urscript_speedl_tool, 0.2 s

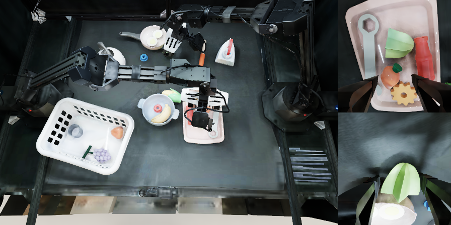R 0 768 571, -19 98 6, -35 -1 -94, 49. L 132 737 294, 13 99 -3, -98 13 17, 52. Camera 784, 0 94 35, 100 0 0

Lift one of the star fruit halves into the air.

speedl(in_tool([0.000, 0.000, 0.000, 0.00, 0.00, 0.00]), a=5) # right
rq_move(225) # right
speedl(in_tool([-0.010, 0.000, 0.047, 0.00, -0.01, 0.01]), a=5) # left
rq_move(45) # left
